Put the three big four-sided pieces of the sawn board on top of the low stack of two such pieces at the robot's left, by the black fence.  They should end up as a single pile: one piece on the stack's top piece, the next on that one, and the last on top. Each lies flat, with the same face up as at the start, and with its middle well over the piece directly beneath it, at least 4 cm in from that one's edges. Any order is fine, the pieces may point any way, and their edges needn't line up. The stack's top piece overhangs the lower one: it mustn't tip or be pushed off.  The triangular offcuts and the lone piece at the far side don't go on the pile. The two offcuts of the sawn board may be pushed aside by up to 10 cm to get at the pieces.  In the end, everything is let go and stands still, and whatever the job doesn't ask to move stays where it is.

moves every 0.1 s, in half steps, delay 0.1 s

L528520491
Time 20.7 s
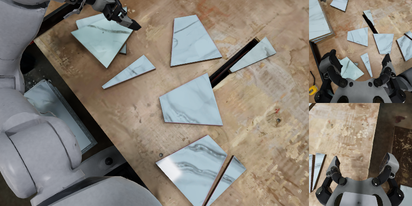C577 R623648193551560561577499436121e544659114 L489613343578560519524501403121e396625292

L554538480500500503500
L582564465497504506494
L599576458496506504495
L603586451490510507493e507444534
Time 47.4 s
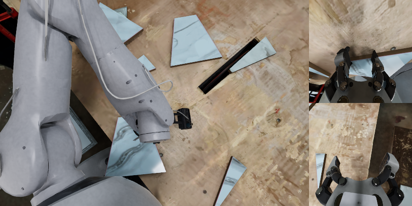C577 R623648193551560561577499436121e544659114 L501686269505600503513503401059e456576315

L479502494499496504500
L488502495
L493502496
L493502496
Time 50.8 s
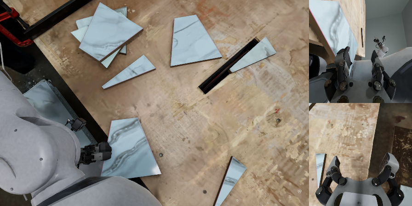C577 R623648193551560561577499436121e544659114 L462670247597519517522404483059e391603293

L420564407456448506500e428550340
L482556458471472492500
L514546488487488488500
L517526502497494492500e493514463
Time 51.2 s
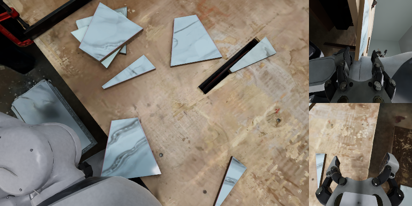C577 R623648193551560561577499436121e544659114 L449681234587528541526404510059e378613268

L506508503e492498476
hold
hold
hold
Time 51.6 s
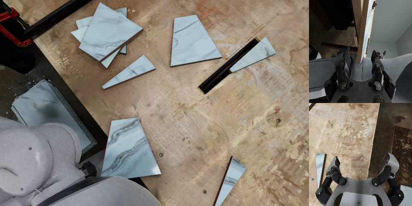C577 R623648193551560561577499436121e544659114 L450684234587526542524403511059e377615264

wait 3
L520506511503500494500
L539510520505502491500
L550510528505502491500e496504477
L552508527504500493500e493498469
L538504524504498496500
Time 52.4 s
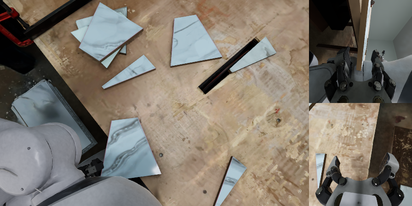C577 R623648193551560561577499436121e544659114 L458686237589520541519402508059e377617262

L530502517501498496500
L519502509501500496460
L509500505501500499460e498500490
L501500501500500500460e497496492
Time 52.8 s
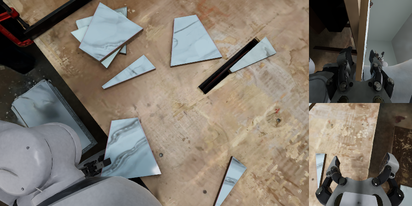C577 R623648193551560561577499436121e544659114 L463686240589518542516402507038e377618260

L500500500500498500471
L500500500500500500479
L499502501500500500479
L499502501500500500479
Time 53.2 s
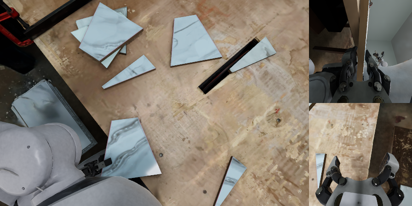C577 R623648193551560561577499436121e544659114 L463686240589517542516401507021e377617259

L500484503501500496490
L500468503504500490490
L502452515508500486481
L507442525509500481482e493472493
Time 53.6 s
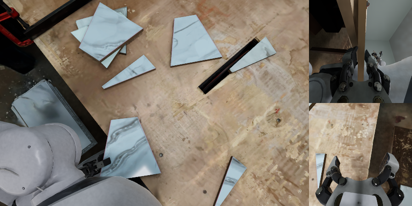C577 R623648193551560561577499436121e544659114 L463682241589513543512401505018e377616260

L510448531507500484482e493470496
L508460532505500491482
L506476520503502494490
L506488505
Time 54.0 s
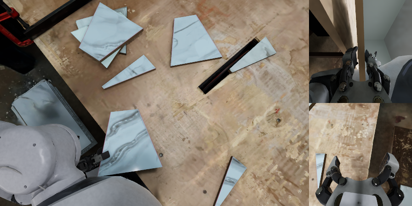C577 R623648193551560561577499436121e544659114 L464674247590504543504400500018e376611261

L504494498
L503494500
L503494500
L504494498
L501496499
hold
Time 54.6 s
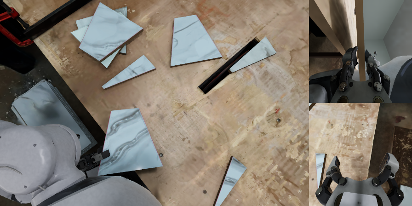C577 R623648193551560561577499436121e544659114 L464673247590503543503400500018e376611261

hold
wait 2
L506496522500488500490
L511492543501476499490
L521482577503460497490
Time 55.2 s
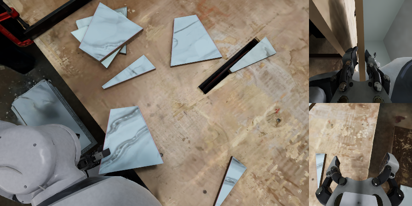C577 R623648193551560561577499436121e544659114 L465672250588502548503400500018e376611260

L526478601501450499490e493506431
L530474618501448496490e496510419
L523476625503446497490
L520476628503452497490
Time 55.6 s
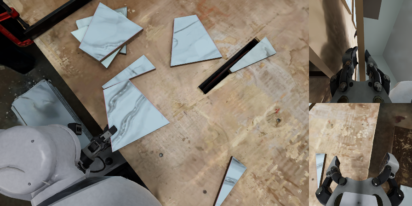C577 R623648193551560561577499436121e544659114 L470669271566502575502400501018e375614248

L519474630503458494490e517550453
L513478630501466496490e516544465
L500480632503472497490
L492480629501486499490
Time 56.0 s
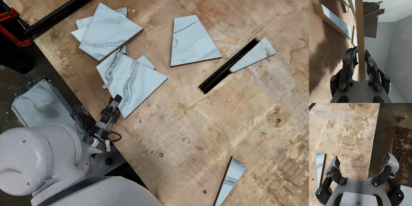C577 R623648193551560561577499436121e544659114 L472667298542502591502400502018e378621243

L485482628
L470478623500508503490e484440570
L455478619499514504490e481404570
L439474612497514506490
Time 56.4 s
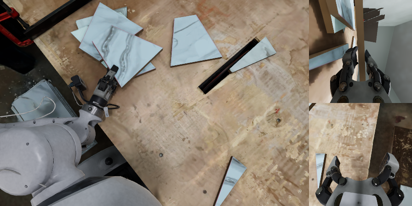C577 R623648193551560561577499436121e544659114 L467664324541505591501400505018e377616255

L434474608496516507490
L435478596496512507490
L437482589497510509490e502440504
L460504561496506507490e500482494
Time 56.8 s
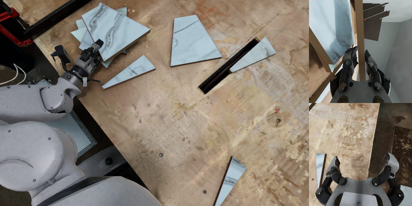C577 R623648193551560561577499436121e544659114 L454661344549510586505401509018e376595266

L473520541495500506490
L495528517492500503490
L502524507494500503490e499516499
L502514504496500502526e497518489
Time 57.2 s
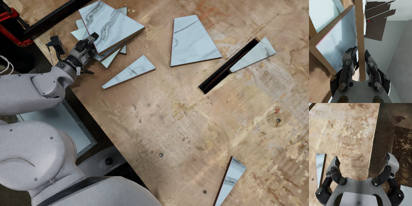C577 R623648193551560561577499436121e544659114 L450665351550516585509401514018e376594266

L499506501497500500526
L497504503488498508522
L500506506476498514506
L503498506474500516500
